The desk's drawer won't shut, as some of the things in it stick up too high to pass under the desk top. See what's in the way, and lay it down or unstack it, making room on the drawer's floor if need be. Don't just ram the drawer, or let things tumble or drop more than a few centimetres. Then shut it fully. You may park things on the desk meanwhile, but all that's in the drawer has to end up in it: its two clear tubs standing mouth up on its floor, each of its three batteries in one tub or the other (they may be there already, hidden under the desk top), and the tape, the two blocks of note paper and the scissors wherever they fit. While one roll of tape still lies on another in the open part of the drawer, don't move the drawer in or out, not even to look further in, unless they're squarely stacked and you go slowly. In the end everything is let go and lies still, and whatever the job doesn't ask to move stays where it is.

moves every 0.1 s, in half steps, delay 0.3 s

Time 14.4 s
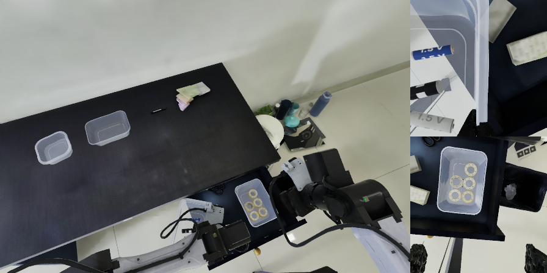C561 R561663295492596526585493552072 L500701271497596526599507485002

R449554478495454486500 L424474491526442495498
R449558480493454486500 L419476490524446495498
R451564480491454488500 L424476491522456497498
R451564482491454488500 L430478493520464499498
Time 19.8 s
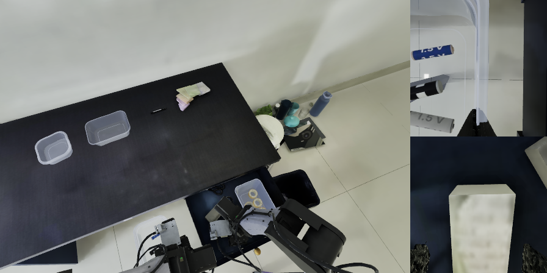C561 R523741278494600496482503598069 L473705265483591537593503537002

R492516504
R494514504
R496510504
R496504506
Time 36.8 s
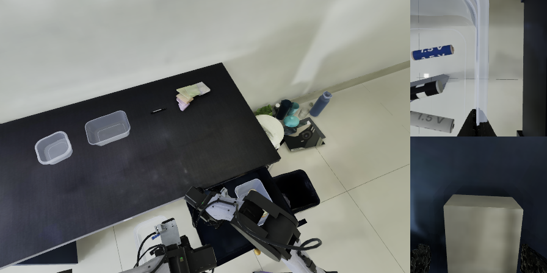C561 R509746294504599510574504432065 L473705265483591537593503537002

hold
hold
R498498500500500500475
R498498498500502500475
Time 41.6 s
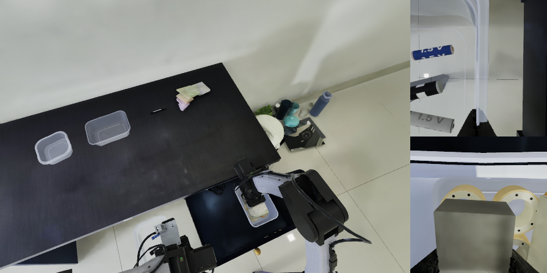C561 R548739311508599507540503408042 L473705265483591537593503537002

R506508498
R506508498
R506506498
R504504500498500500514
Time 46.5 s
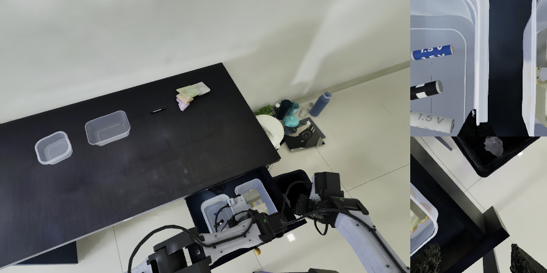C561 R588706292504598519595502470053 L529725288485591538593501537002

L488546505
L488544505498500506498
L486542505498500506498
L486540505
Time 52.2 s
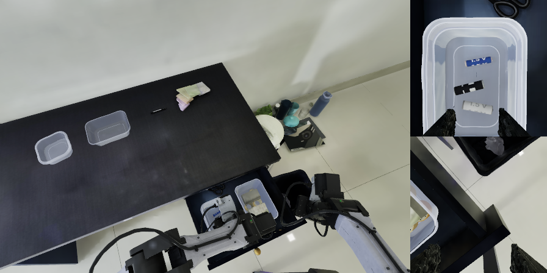C561 R587706291503598519595502470053 L515715286482591537593503536035

R444516454506488502500 L435462469486508491500
R442514455508486502500 L434464467486508491500
R442516455508486502500 L434464465486508491500
R444516454508486500500 L432466467486508491500
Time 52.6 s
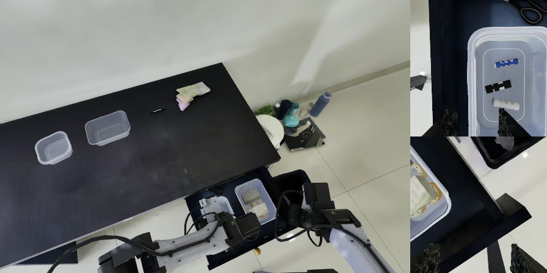C561 R579708285500598520597504477053 L503709283484592535594503535035

R446516454510488500488 L430468465486508493500
R448516456510488498488 L430470465486510493500
R450516458512490497482 L430470463484510495500
R450516460512492497488 L426470461484510495500
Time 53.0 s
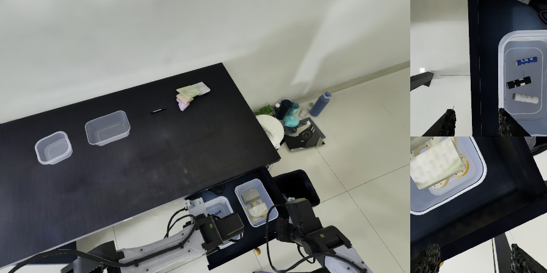C561 R567711277494597523599508493050 L492703279487594532594501534035

R450516462514494497483 L420472458482510497500
R449512468518496499488 L412474452480510501500
R445512472520498501483 L412476450480512503500
R443512477520500503489 L410478448480512503500
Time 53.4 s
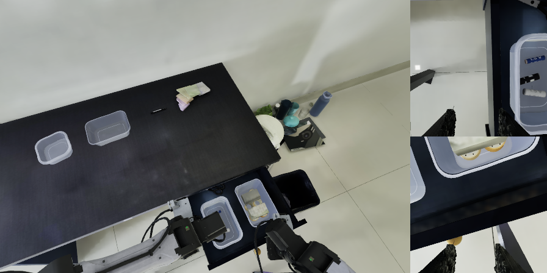C561 R556714267490596524599508510028 L483697277493595531595497532035

R443516475520500503486 L412482448480512503500
R439514477522498505491 L414482448480510505500
R431510475522496507500 L426488451480510505500
R423508475524496509500 L434494453480510507500
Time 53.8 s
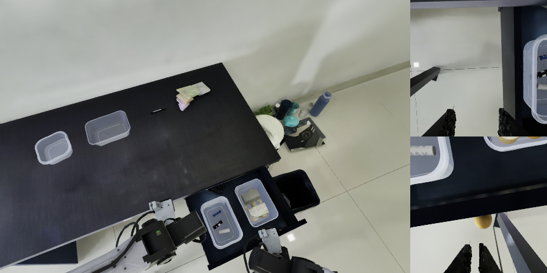C561 R546716258487595527597506524004 L472690274496596529595495531035

R415504478523496513500 L446500454482510507500
R407502480521496517500 L454504458484510505500
R426496493517500517500 L466508461484508505500
R440506501515502513500 L474510467484506503500
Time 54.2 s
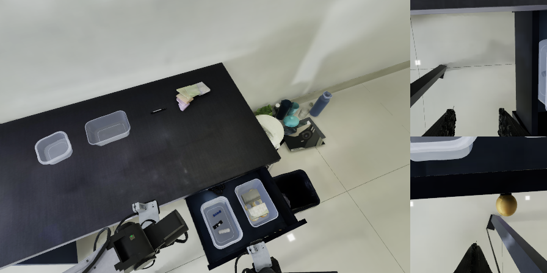C561 R540722250489594532594499534000 L463686272496596528595495530035

R450512504515502511500 L483512469484506503500
R454516504514500509500 L485512471486506503500
R456516506512500509500 L485512473486506503500
R458512508511502512500 L485512473488506503500
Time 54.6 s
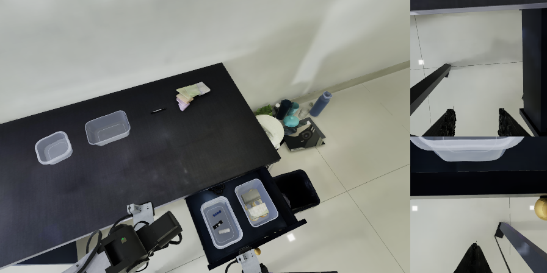C561 R532724247485592535593501538000 L460685270496596527596496529035

R464512510508502510500 L487508477490504500500
R466510512508502510500 L493504484492502500500
R470508511508502508500 L498502492
R477510513510502506500
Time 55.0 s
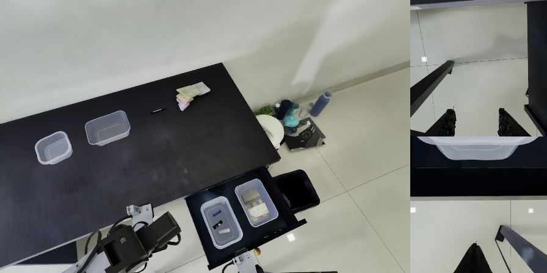C561 R530728247484592536592500539000 L459686268495597523596498527035

R481512515510502504500
R483510517510502504500
R485506515510502504500
R487500515510502504500
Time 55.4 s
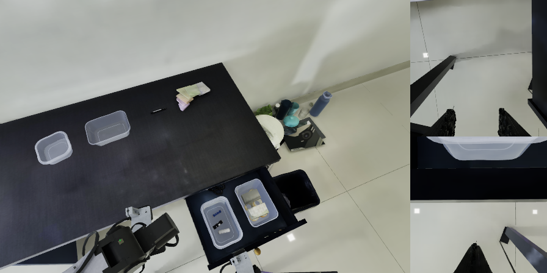C561 R528730247482591536592503539000 L458687267496598520596499526035

R491500516510502502500
R493500516510502500500
R495500516510502500500
R495500514508502500500
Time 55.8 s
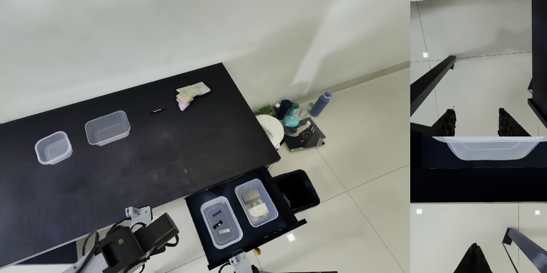C561 R526731247481591536592504539000 L458687267496598520596499526035

R490496508506500502500
R490496504
R494498502
hold
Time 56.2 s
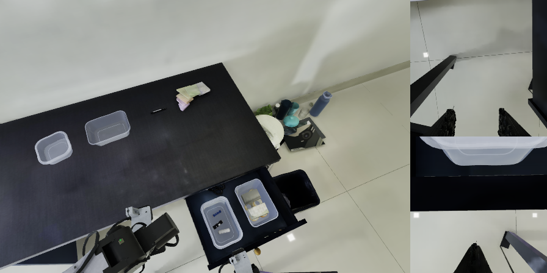C561 R527731248482590539592502538000 L458687267495598520596499526035

hold
hold
hold
R500502504
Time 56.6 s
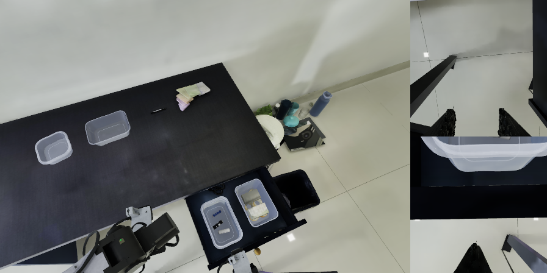C561 R525731249481589541592503538000 L458687267495598520596499526035

R498502508
R495500516
R489500523
R481496531504498504500
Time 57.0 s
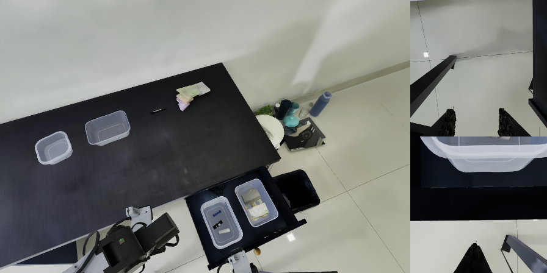C561 R525731249481589541592502538000 L458687267495598520596499526035

R472492535508498508500
R462484542515498513500
R450476556523500521500
R443472575529500525500
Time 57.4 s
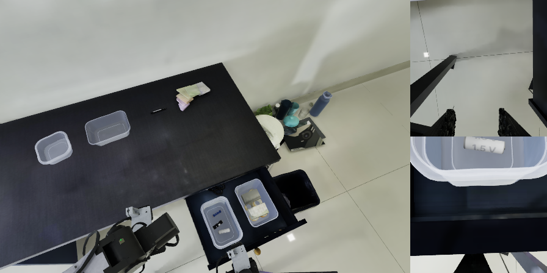C561 R525731254483589542593501537000 L458687267495598520596499526035

R438468587535498526500
R434466595537498528500
R432462599539496530500
R432460599539496532500
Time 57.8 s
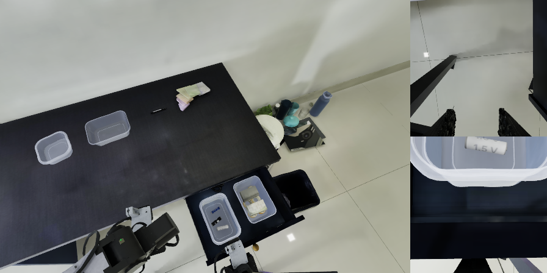C561 R523732258482588543592500539000 L458687267495598520596499526035

R434458599541494532500
R434456599541494532500
R434452599541494532500
R436448599540494534500
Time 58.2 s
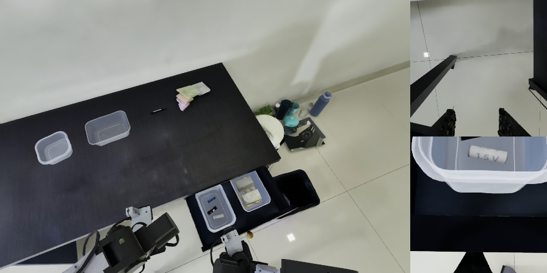C561 R519732270477583551591500542000 L458687267495598520596499526035

R437446601540494534500
R437444601540494534500
R437442603540494534500
R431438603542492536500
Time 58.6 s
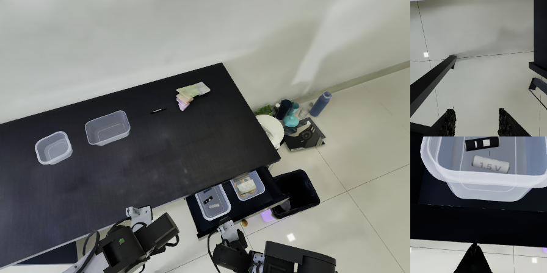C561 R515732281470575559589500546000 L458687267495598520596499526035

R427434605542492538500
R427432605542490538500
R429430603540490538500
R430430599538490536500
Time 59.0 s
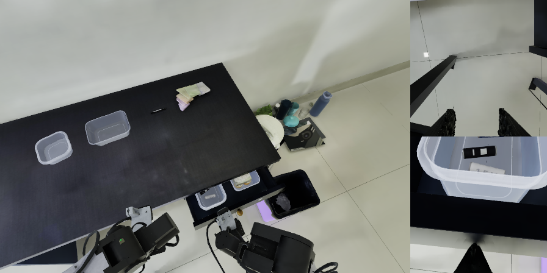C561 R512733292465568565587498549000 L458687267495598520596499526035

R432428595534490535500
R436428587529492531500
R438428581525494529500
R441426573523494529500
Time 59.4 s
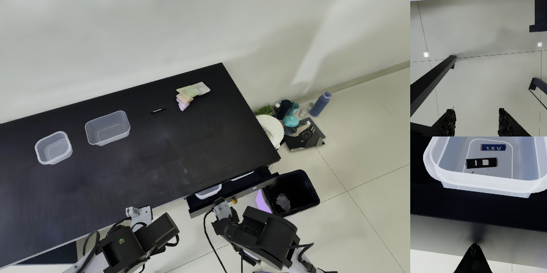C561 R508733304460559570586497552000 L458687267495598520596499526035

R445426567521496529500
R447426560521496529500
R448428556521496527500
R448428554521496527500
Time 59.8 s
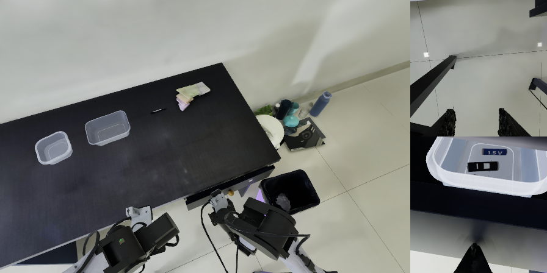C561 R505733311458557571585496553000 L458687267495598520596499526035

R448426554521496529500
R450428550521496529500
R450426548521496529500
R452426550521496529500
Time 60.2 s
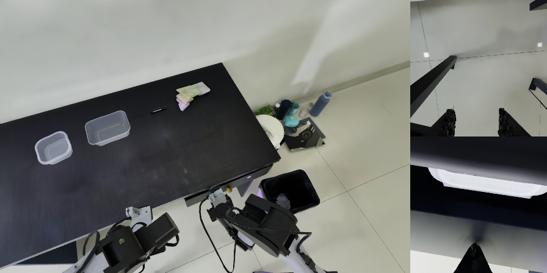C561 R504733315458557571585496553000 L458687267495598520596499526035

R452426548521496529500
R450426552521496529500
R447426558521498529500
R449424558521498529500
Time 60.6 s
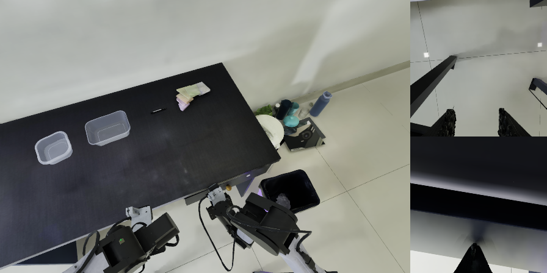C561 R503733316458556571584496553000 L458687267495598520596499526035

R449422558523498531500
R449416558526500533500
R451414558526500533500
R451414558526500533500
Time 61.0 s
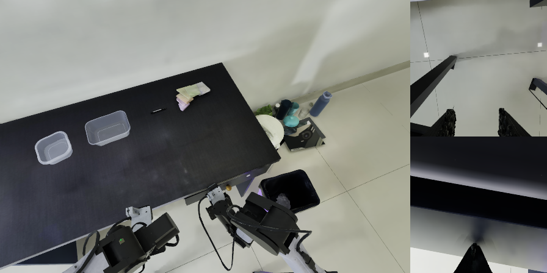C561 R503734316458558569584496555000 L458687267495598520596499526035

R451414558526500533500
R451414558526500533500
R451414558526500533500
R456416546524500533500
R463418534523500531500
R477422513521498529500
R488426491517498527500
R499432472515498525527
R506444458511496520527
R498446460509496518518
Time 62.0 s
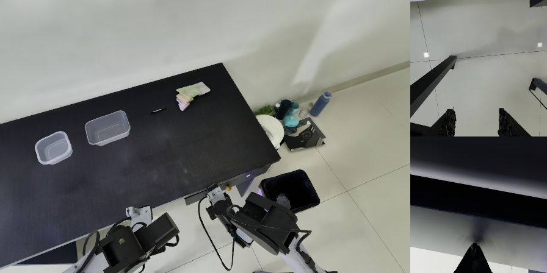C561 R503733316457557570584496555000 L458687267495598520596499526035

R486444465507494520528
R481444471507494522528
R483448475507496522515
R485454477505496520500
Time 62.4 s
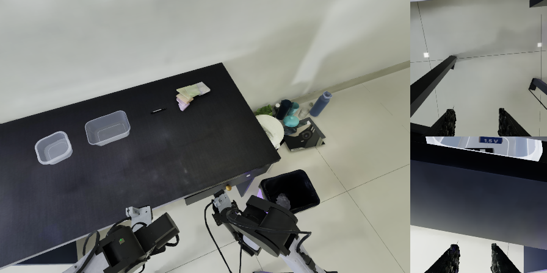C561 R509733310458557570584494555032 L458687267495598520596499526035

R483456479505496520500
R479454487505498520500
R479454487505498520512
R479454485505498520512
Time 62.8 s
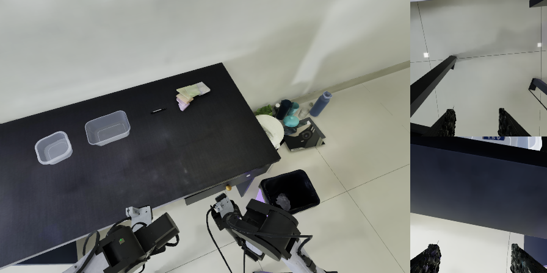C561 R510732306457558570583494556053 L458687267495598520596499526035

R483458481505496520506
R481458485505496520500
R478456491505496520500
R476458493505498520500
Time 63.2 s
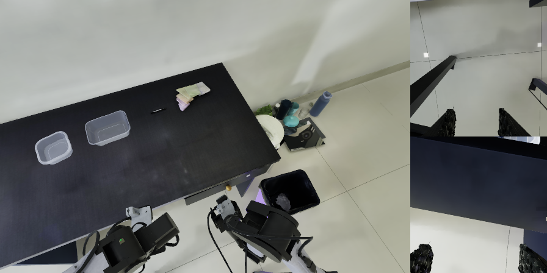C561 R511732304458558570583494555064 L458687267495598520596499526035

R476458493505498520500
R476458495505498520500
R476458495505496520500
R478464497505498518500
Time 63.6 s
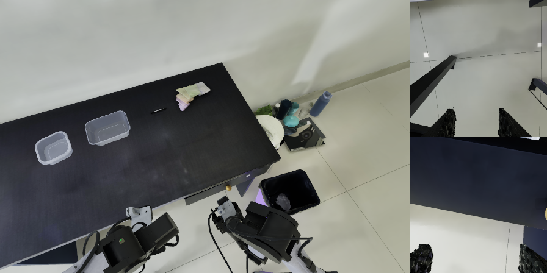C561 R512732304458558570583494556065 L458687267495598520596499526035

R482476499503498512500
R490490496500498506500
R496498496
hold
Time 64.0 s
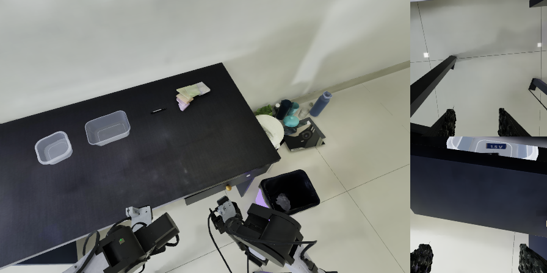C561 R510728303454553571583498556065 L458687267495598520596499526035

hold
hold
hold
hold
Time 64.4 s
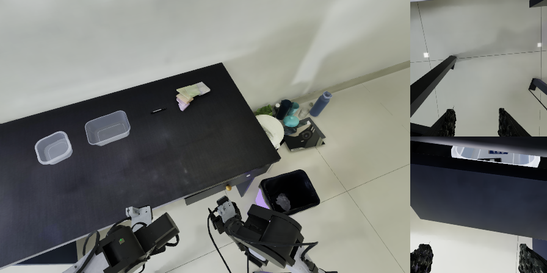C561 R509726303453552571583500556065 L458687267495598520596499526035

hold
hold
hold
hold
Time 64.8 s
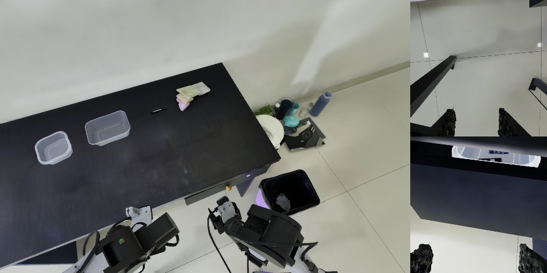C561 R509726303453552571583500556065 L458687267495598520596499526035

hold
hold
hold
hold
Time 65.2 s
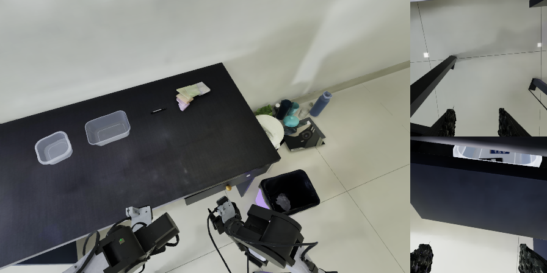C561 R508727303452552571583500556065 L458687267495598520596499526035

hold
hold
hold
hold
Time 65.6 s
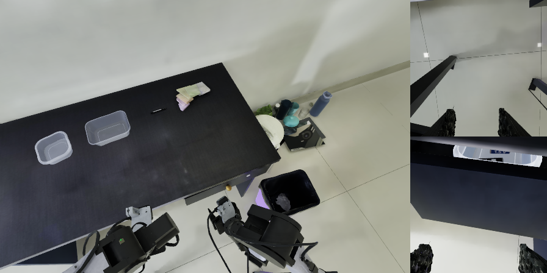C561 R508727303452552571583500556065 L458687267495598520596499526035

done
